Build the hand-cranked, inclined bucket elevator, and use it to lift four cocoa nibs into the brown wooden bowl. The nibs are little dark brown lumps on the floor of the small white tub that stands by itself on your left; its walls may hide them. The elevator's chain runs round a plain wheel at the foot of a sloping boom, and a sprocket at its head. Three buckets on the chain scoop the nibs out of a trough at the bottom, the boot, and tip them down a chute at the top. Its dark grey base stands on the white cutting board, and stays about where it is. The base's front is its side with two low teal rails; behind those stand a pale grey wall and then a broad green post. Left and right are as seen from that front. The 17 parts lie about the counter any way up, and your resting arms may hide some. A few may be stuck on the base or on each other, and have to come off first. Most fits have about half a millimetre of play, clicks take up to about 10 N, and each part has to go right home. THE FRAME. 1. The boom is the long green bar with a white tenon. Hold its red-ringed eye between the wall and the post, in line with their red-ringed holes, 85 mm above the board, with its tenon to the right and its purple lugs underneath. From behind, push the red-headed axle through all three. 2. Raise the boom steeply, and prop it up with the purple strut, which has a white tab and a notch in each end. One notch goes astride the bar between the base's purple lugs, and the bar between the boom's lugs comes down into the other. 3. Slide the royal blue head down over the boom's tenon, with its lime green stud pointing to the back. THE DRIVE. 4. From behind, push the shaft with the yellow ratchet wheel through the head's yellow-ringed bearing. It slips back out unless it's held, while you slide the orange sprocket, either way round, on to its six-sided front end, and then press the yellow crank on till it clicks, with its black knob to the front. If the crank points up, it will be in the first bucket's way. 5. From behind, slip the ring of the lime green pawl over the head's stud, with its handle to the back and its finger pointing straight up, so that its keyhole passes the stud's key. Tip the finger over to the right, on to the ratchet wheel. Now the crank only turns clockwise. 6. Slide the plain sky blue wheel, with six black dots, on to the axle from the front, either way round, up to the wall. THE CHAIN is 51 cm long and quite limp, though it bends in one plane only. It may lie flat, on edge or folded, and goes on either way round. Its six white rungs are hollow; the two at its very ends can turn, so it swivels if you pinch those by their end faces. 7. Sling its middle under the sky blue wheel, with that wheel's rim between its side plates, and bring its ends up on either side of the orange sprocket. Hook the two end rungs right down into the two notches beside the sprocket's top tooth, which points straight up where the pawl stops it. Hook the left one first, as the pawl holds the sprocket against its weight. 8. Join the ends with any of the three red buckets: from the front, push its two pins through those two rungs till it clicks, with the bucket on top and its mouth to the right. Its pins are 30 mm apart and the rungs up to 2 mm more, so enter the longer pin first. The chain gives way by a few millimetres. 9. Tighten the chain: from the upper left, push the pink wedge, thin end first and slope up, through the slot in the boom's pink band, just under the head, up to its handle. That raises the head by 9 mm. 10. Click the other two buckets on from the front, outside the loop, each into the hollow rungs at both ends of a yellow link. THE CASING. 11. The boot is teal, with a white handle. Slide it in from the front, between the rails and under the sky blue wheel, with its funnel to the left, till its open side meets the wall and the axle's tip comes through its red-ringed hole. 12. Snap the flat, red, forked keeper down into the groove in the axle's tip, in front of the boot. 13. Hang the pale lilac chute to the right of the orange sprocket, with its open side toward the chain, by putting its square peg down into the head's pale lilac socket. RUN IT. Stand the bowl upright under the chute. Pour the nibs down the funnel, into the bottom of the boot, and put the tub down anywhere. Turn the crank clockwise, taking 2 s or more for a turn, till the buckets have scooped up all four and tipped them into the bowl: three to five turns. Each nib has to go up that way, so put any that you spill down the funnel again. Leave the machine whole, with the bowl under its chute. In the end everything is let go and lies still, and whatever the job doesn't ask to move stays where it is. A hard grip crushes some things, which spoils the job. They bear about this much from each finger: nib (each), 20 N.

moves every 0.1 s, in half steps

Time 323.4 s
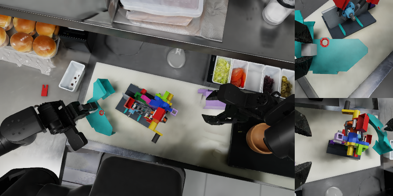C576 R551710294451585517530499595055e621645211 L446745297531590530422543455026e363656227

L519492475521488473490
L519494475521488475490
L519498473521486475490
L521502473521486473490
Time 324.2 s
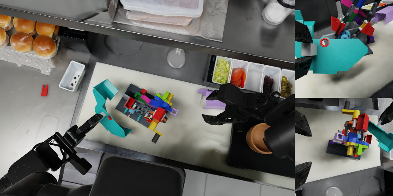C576 R551710294451585517530499595055e621645211 L455744290552557563452581466026e373662193

L519520475521488475490
L520520477521488475490
L520524477519486475490
L520526477521486475490
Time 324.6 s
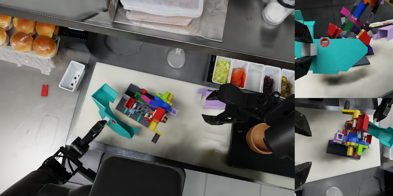C576 R551710294451585517530499595055e621645211 L460747286555536576471593477026e383669184

L520528479521488475490
L520530479521488475490
L518528482521488477490
L519526484520490479490
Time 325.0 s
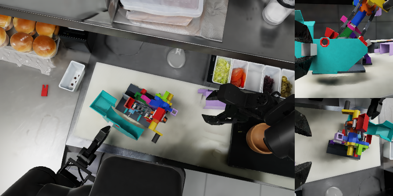C576 R551710294451585517530499595055e621645211 L463752282553513584489599491026e393679181

L512520491513492485490
L510518498508494490490
L506516501505496495490
L504516501503498497490
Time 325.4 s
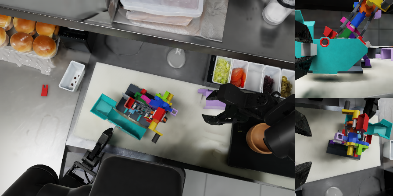C576 R551710294451585517530499595055e621645211 L465755281550505586496600497026e400685181

L504512501503498497490
L504510501503498497490
L504508501503500497490
L502510502503500497490
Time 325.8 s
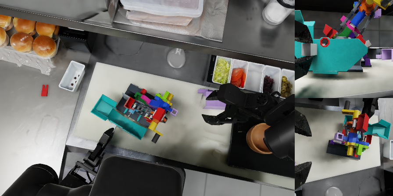C576 R551710294451585517530499595055e621645211 L466757281550502587497600499026e402687182

L504510499
L504506499502498498490
Le494504511
Le490502510
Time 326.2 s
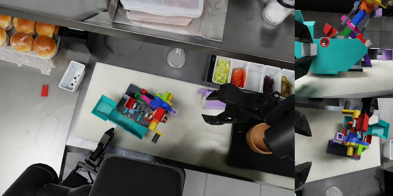C576 R551710294451585517530499595055e621645211 L466758281549501587499600500026e402689183

hold
hold
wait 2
L498502500502502498490
hold
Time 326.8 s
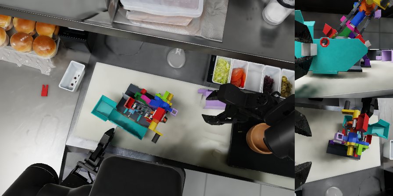C576 R551710294451585517530499595055e621645211 L466758281550500587500600500026e401689184

L504502509
L509500514
L509498512
L508498510
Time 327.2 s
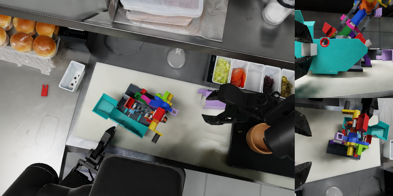C576 R551710294451585517530499595055e621645211 L467759283550500587499600500026e402690186

L508498510
L508498510
L506498507e494506511
L506498507e493506514
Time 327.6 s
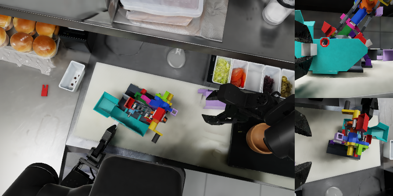C576 R551710294451585517530499595055e621645211 L468759285550500587499600500026e402691187

L508498508
L508498508
L506498509
L504498507
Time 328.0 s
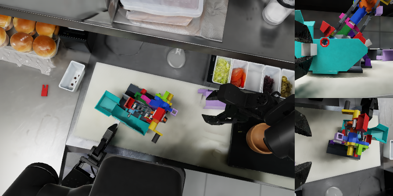C576 R551710294451585517530499595055e621645211 L470759286550500587499600500026e401692188

L501498506
hold
hold
hold
